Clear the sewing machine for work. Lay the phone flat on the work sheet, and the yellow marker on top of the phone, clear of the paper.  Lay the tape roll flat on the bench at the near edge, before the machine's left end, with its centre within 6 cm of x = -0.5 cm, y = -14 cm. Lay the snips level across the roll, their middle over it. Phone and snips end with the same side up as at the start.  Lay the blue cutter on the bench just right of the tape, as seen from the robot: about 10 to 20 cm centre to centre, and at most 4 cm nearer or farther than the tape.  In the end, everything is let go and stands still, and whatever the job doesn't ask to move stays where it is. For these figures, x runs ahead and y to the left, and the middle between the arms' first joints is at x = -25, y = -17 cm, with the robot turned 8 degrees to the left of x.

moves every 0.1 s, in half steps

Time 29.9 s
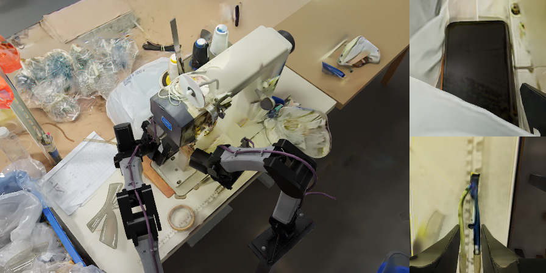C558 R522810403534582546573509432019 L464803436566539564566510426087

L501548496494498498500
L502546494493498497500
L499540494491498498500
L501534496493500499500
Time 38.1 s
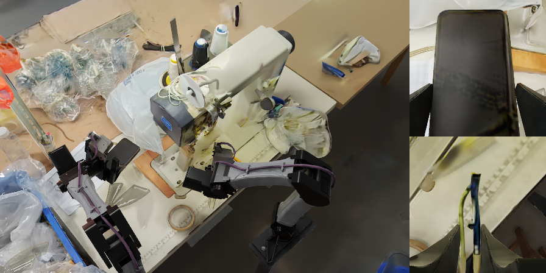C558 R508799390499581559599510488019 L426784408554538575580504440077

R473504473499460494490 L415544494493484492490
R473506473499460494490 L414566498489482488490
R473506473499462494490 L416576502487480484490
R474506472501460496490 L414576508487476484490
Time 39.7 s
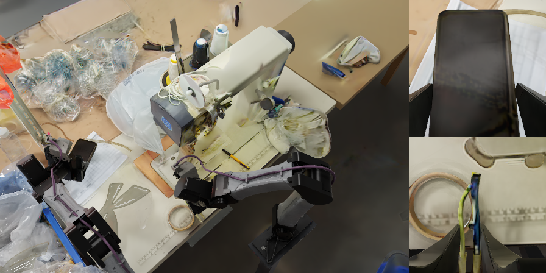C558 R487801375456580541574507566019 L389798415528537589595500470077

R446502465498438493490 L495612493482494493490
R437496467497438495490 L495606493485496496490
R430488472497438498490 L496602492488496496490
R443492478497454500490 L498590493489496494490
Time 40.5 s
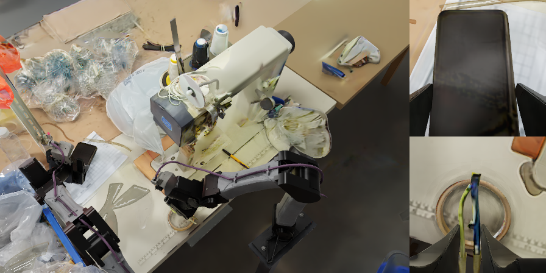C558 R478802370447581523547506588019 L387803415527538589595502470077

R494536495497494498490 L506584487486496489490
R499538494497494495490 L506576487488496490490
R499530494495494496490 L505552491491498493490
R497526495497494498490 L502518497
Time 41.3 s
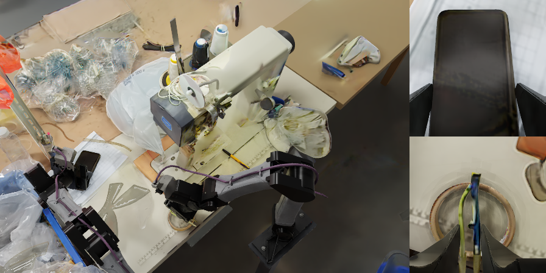C558 R477808370447582522546506588019 L388814414528542587596496471077

R497518495497496498490
R497514495
R497512495
R497512495497496498490
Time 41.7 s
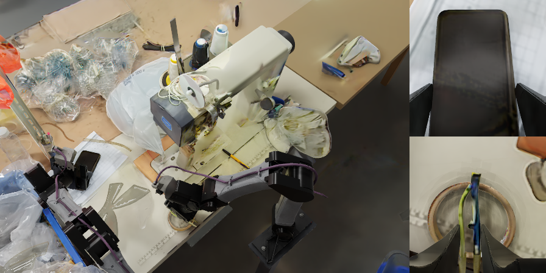C558 R477809370447582522546506588019 L388813414528542587596496471077

R497510495497496498490
R495508496
R495504496
R494500498
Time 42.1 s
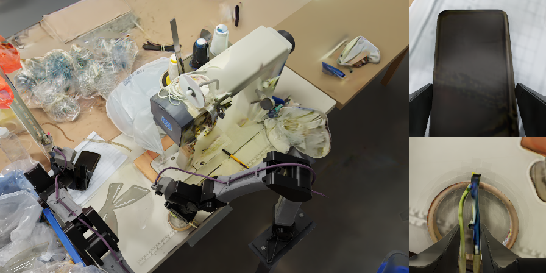C558 R477810370448583521545506589019 L388813414528542587596496471077

R496500499
hold
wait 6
R500498500500500500521 L497500500500500500514
R500498500500500500521 L497500500500500500510
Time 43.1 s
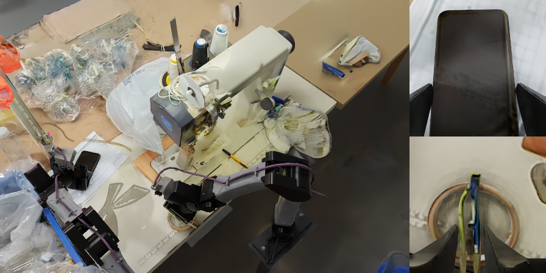C558 R477811370448583521545506589024 L388814414528542586596495472078

R499496502500500500515 L499500502502500501508
R499494502
R499494502 L503504500
R499494502 L502506497
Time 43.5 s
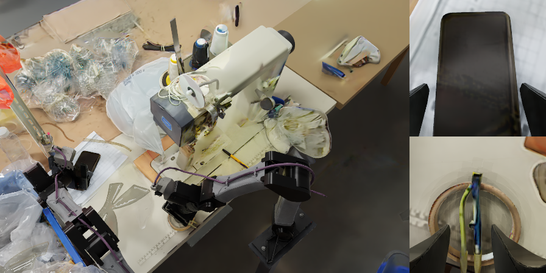C558 R477811369448583520545507589039 L388813414527542587596497472086

R499496502 L504506498
R499496502 L504506498
R494476501 L501480498
R490456503 L500454500
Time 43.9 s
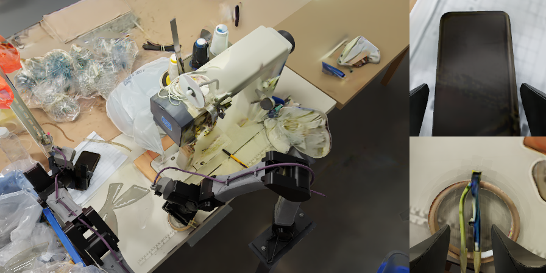C558 R477810369450584520545506589039 L388813413528543586596494472086

R488434503 L495422496
R488418503501500508500 L486390499506500505500
R495430506504500511500 L483380489507500508500
R501450508503500512500 L477368481511500512500
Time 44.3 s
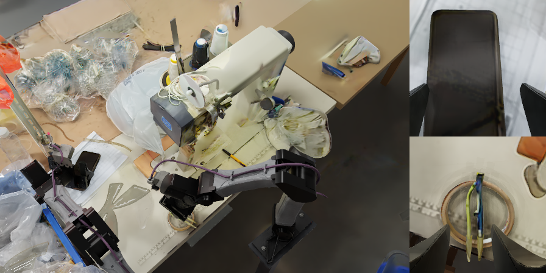C558 R476800370448583520545506589039 L390809411530546583595488472086

R535476520507502511500 L473376486514500514500
R563488530507504511500 L474388494516500515500
R562500524508504506500 L483404502516502512500
R564508528508504506506 L492418504514502511500
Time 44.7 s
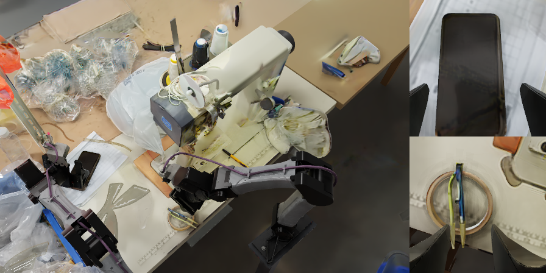C558 R483796374444579524547507588040 L387804410528546584596490473086

R569516532508504506506 L492422504512502510500
R586518540509506507500 L492424504512502510500
R560514525506502505500 L493430502511502509500
R557514525506500505500 L497444500509500507500
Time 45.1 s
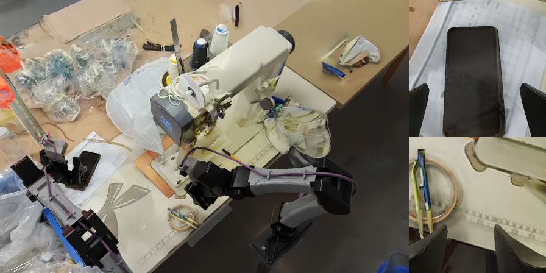C558 R493796381441575530551505586044 L387796410527543586596495472086

R562516532506500505500 L505468497
R576516540506500505500 L512492494
R552514524505496504500 L516518492495498493500
R549514522503494502500 L534530489495494491500
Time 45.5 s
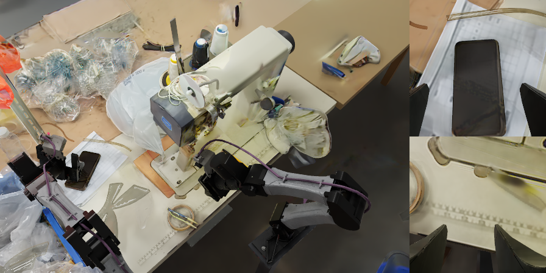C558 R503795389440571536554504584044 L387789410525540588596501472086

R558518526502496501500 L554528487496490489500
R570516538503498502500 L572520481494488485500
R550518517502494501500 L558516488493488487500
R546520513500490500500 L567524490493486487460
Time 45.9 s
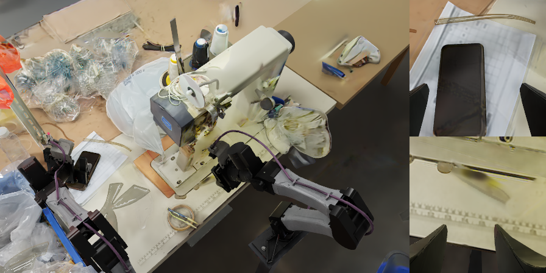C558 R512794397439568542558502581044 L394786408523536591597503475078

R551520520500490500500 L575538486493482487460
R559518532502494501500 L592548478490480484471
R540516517499490502500 L572544483488482483493
R537516514499488502500 L571542482490480484500
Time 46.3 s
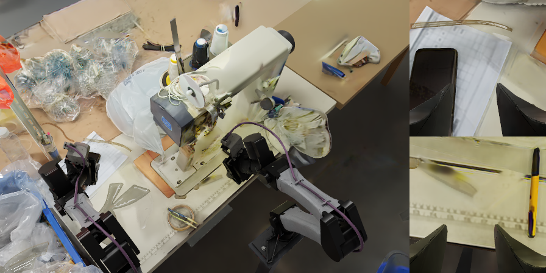C558 R522794405440566545561501579044 L407787406519533593598502479040

R541512522499490504500 L572544481493476487500
R547508535501492506500 L583548477492474484500
R528504522501488506500 L568546482490478484500
R524494527502488507500 L565548483490478484500
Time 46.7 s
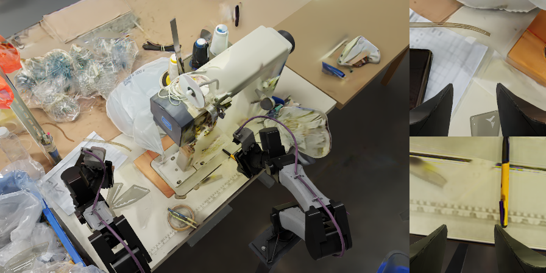C558 R531796411441566546563502577044 L419787404513530594599501485040

R527486540505490507500 L569548481493476487500
R537480553507492508500 L580548477493474487500
R523486536505490507500 L563546482491478485500
R523486536505490507500 L558544482493474487500
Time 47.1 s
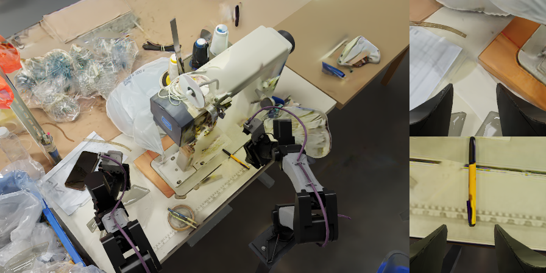C558 R538794419441565548564502576044 L432788402509527596600500491040

R528486542507492508500 L562546483494472488500
R539484554507496508500 L576550479494472488500
R526488538505494507500 L558546482493476489500
R523486539505494507500 L552546480493472489500
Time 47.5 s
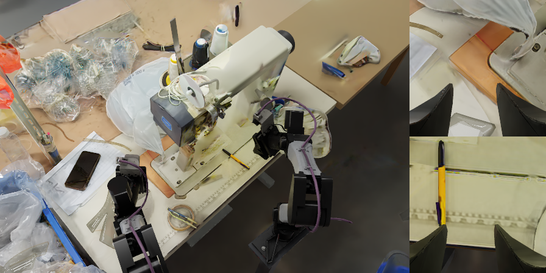C558 R545792427441563550566502575044 L444789401504524597600499496040

R528486545505496507500 L556542481495470491500
R538484556504498508500 L569542481495468491500
R527488540504496508500 L549542483492472491500
R526488541505496507500 L544540484493470492500
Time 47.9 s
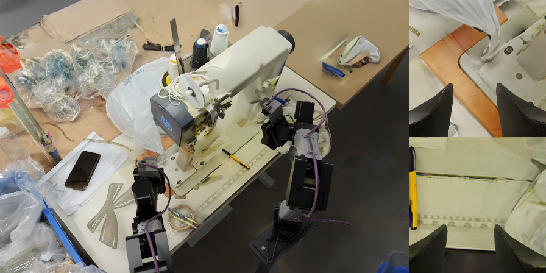C558 R553790437441562552568502574044 L457789401497522598600498504040

R529488547505496507500 L548536485495468493500
R539488557504500508500 L565536483495466493500
R527492540504498508500 L545536482494470495500
R524492540504498508500 L537534486494466495500
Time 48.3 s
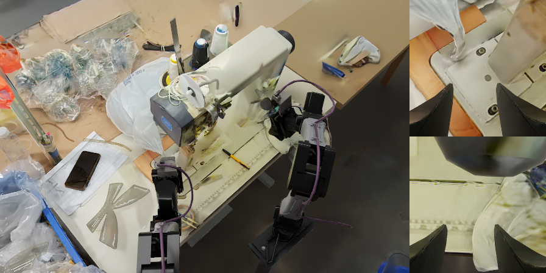C558 R560789445442560555569501572044 L470790401490521597599497510040

R528490545504498508500 L540532488494464495500
R539488557504500508500 L557530492495464496500
R529492541502500507500 L538530494495468496500
R528494542502500507500 L533528503494466498500
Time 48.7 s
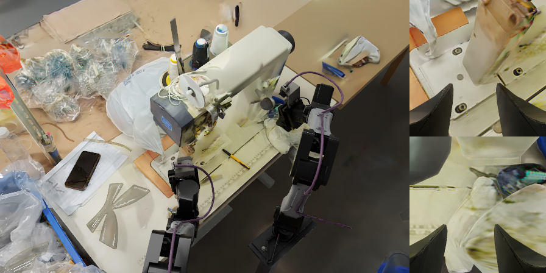C558 R567787454443559557571500570044 L481788401483519597598495519040

R529494547503500510500 L539538508490464497500
R539494557503500510500 L557540512490464497500
R527496540501500508500 L541538507494468498500
R528496542504500508500 L534536509494466498500
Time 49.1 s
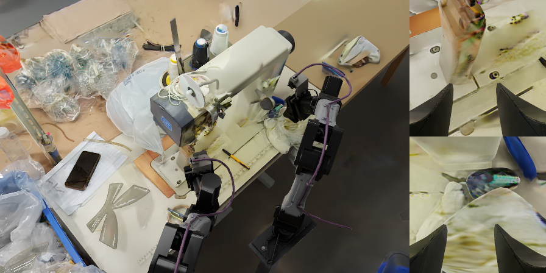C558 R575785463444557560573500568044 L492787404474521594596495527040

R531494548504500508500 L540540514491466498500
R542496557503502510500 L555540521490466497500
R529502541501500508500 L543538514494470498500
R529502541501500508500 L540540517494470498500
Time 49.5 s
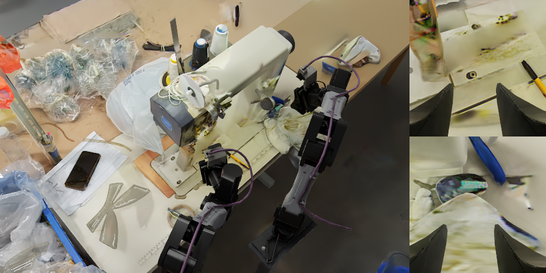C558 R582784472445556562575500566044 L503787408466524591593494536040

R532500546503500510500 L541546522490468497500
R542498557504502508500 L555548531491466495500
R529504541501500508500 L544544522497472495500
R529504541501500508500 L544546525498472493500
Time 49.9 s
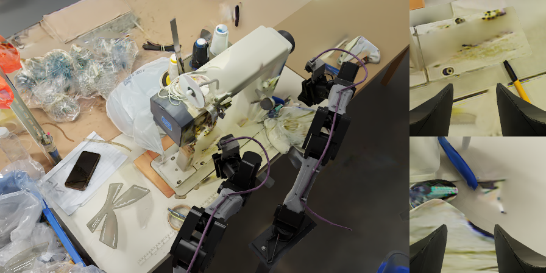C558 R590783480446554564576499565044 L512788414459530586589495545040

R533502549503500510500 L545554531492470494500
R543504558504502511500 L553560542493468492500
R530508539501502511500 L545558531499474494500
R509512517498500512500 L542560531501474493500
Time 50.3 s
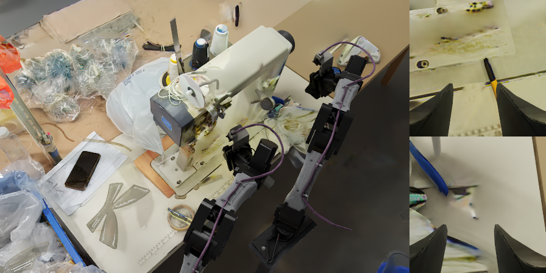C558 R598783488447552567578498563044 L521790420452538579584495553040

R492508504497498510500 L536562529497474495500
R489506501498498509500 L539564534499476492500
R487508500498498509500 L536566529501478493500
R487512500497498510500 L531564522501482496500
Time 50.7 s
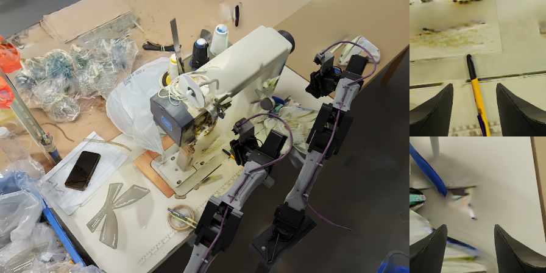C558 R598782489447551567578498563044 L526793426448544574580493560040

R487512500497498510500 L522560515503484500500
R490512500497498507500 L512558504502488504500
R493510499 L504558498501490506500
R496504499 L501564493500492510500
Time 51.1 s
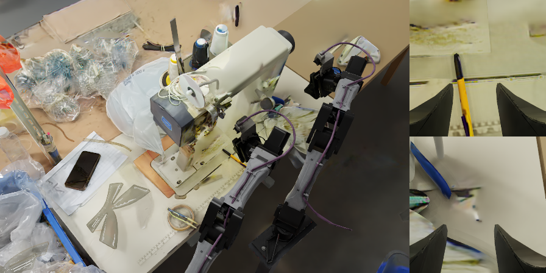C558 R597783489445550566577502563044 L529793428448544573577488562040

L499572492498492512500
L497580490496494512500
L494590485493494515500
L492592484492494517500
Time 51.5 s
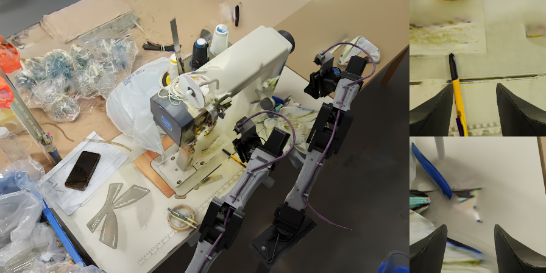C558 R597783489444550566577502563044 L530795429449544574577486562040

L492586484492494517500
L492578484493494515500
L492576484493494515500
L491574483490494515500
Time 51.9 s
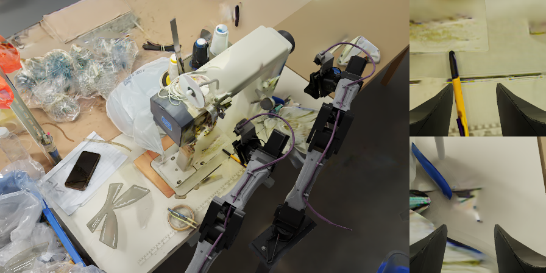C558 R597783489444550566577502563044 L530797429449544574577486562040

L492568484493494515500
L492566484493494515500
L492566484493494515500
L494562485493494512500
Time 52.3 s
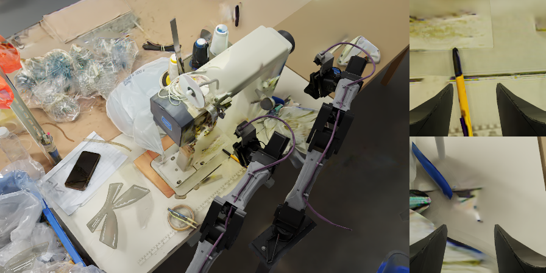C558 R597783489444550566577502563044 L529801428447543573577489563040

L493548489495494509500
L494522495498496506500
L496500499
L497492500
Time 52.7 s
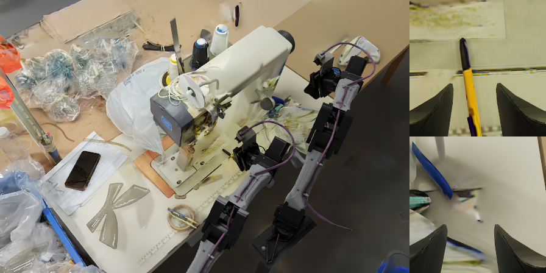C558 R597783489444550566577502563044 L528806427444543571576493565040

L500492500
L502494501
L502494501
L503494502
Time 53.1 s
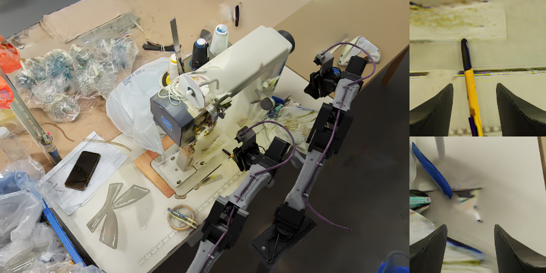C558 R597783489444550566577502563044 L528806427443542571576494565040

L503494502
L503494502
L503492502
L503492502
L503494502
L503494502
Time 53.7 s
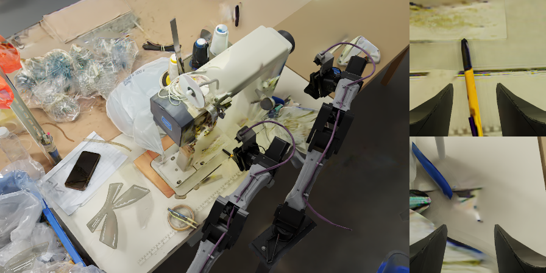C558 R597783489444550566577502563044 L528806427443542571576494565040

L502496501
hold
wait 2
L496504505
L492508507
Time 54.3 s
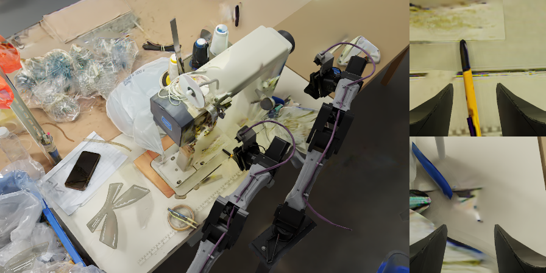C558 R597783489444550566577502563044 L529805427444542571576492565040

L483518512
L476530511
L473534504492502504500
L472528500491500505500
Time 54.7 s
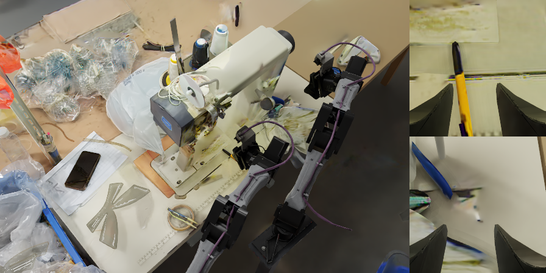C558 R597783489444550566577502563044 L529807429445541572576489564040

L476520498492500504500
L481514498493500502500
L484514498493500502500
L484512498495500503500
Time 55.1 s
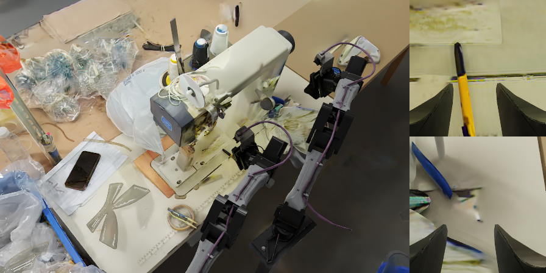C558 R597783489445550566577502563044 L528808429445542572576490564040

L483512499495500503500
L484514498495500503500
L490510500
L497512500
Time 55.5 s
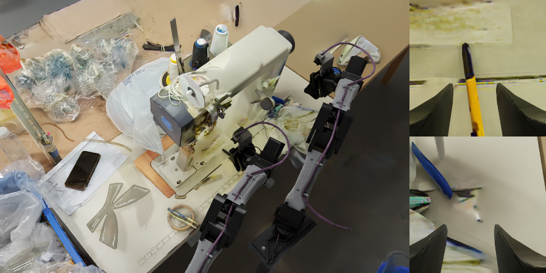C558 R597783489445550566577502563044 L526810429444543571576493565040

L500514500
L500516500
L500520497
L500522497
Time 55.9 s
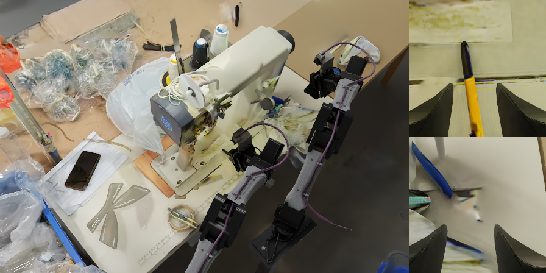C558 R597783489445550566577502563044 L526812429444542571576492564040

L500526497
L500522497
L500520497
L500520497
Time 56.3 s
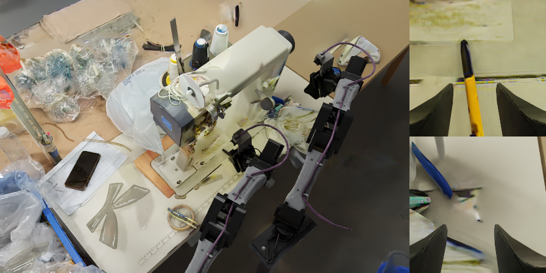C558 R597783489445550566577502563044 L526812429444542572576491564040

L500518497
L500518497
L500518497
L500518497
L500518497
L500516497
L500510497
L501504498
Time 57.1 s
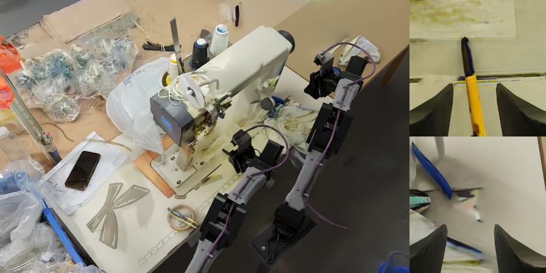C558 R597783489445550566577502563044 L526814429444542571576492564040

L501504498
L501504498
L501504498
L501504498
L500504500
L500504500
L500504500
L501504498
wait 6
L500502500500500500460
L500504500500500500460
L503502500498502499482
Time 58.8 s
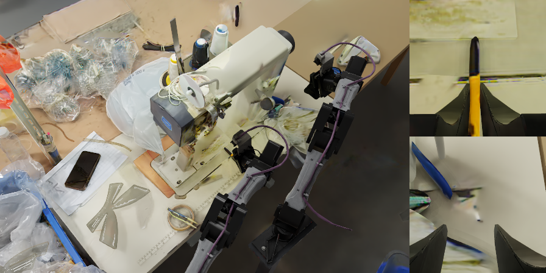C558 R597783489445550566577502563044 L526814429444542571576492565009

L501502498498502499492
L501502498498502499492
L501502498498502499492
L501480498
L501458498
L500458500
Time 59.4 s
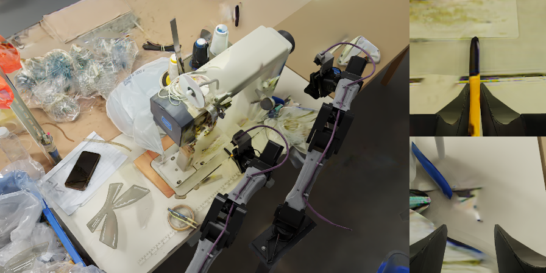C558 R597783489445550566577502563044 L525814429443542571576494565009

L505458504
L505458507504502495492
L505458507504502495492
L507458508505502497492
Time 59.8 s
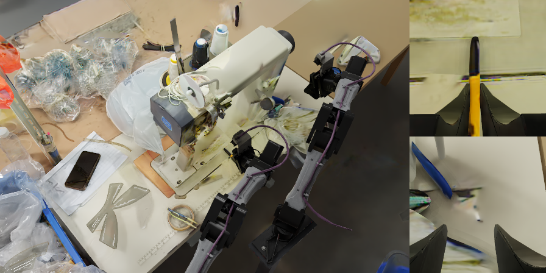C558 R597783489445550566577502563044 L525814428443543570576495565009

L507458508507502495492
L505458509507500495492
L505460507505500497492
L505460509507500495492
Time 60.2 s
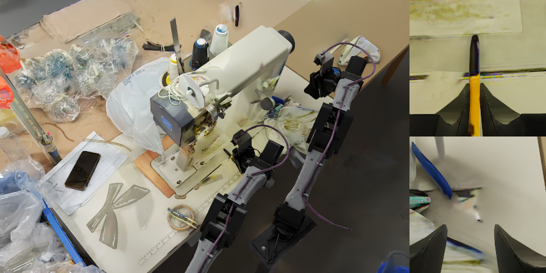C558 R597783489445550566577502563044 L526814428444545570577496564009

L503462510508498496492
L501464508510498497492
L499468507508498499492
L496476505506498499492
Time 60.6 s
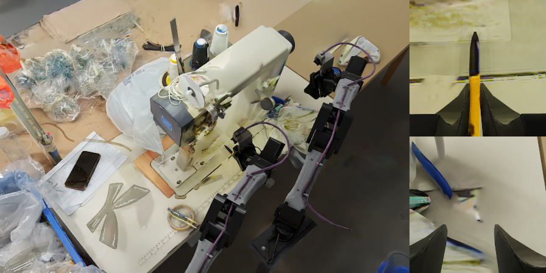C558 R597783489445550566577502563044 L526810429445544571577493564009

L494492501
L496502499
L496506499
L496506499
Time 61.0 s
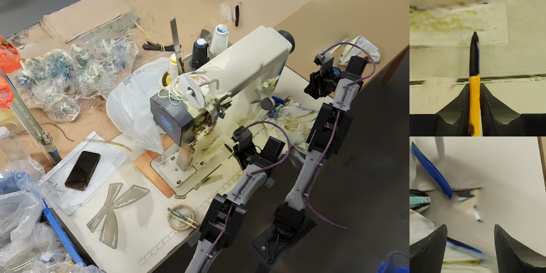C558 R597783489445550566577502563044 L526809429445543571577492564009

L496506499
L497506500
L498508499
L498508499
L498506499
L498506499
L498506499
L498506499
L502496497
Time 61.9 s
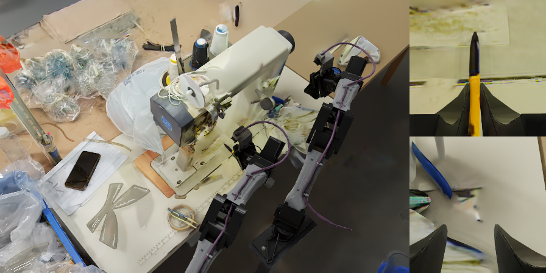C558 R597783489445550566577502563044 L526808429444543571576492564009

L507486495
L513460490
L520436488
L508432471505506497492
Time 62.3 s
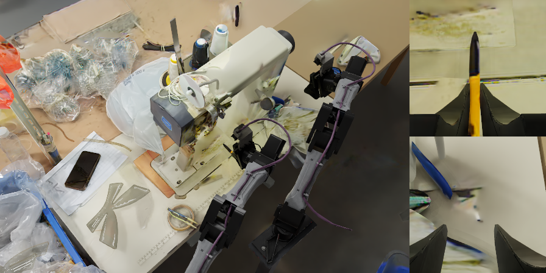C558 R597783489445550566577502563044 L525805427443544570576496565009

L499432453508510493492
L480444433501516496492
L466460427497520498492
L460486422493522499492
